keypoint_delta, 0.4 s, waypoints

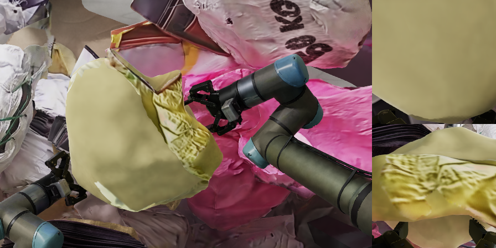R 7 1037 100, -77 56 -29, -55 -36 76, 88. L -310 1142 -37, 48 77 41, 40 23 -89, 88. Camera 1240, -1 100 8, 100 1 0

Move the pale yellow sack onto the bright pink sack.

R502470498500496493501504497 L503470505504498490505507493
